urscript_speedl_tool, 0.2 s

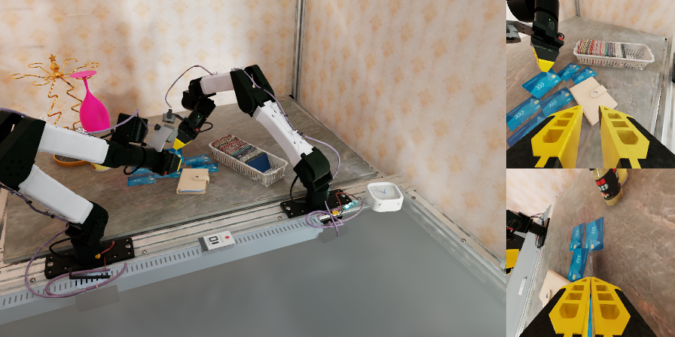R -252 642 1164, -55 58 -60, -25 58 78, 0. L -225 585 973, 51 51 69, 80 0 -60, 21. Camera 694, 0 53 85, 100 0 0

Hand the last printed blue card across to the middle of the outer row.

speedl(in_tool([0.007, -0.002, -0.006, -0.01, 0.01, 0.00]), a=5) # right
rq_move(255) # right
speedl(in_tool([0.000, 0.000, 0.000, 0.00, 0.00, 0.00]), a=5) # left
rq_move(195) # left
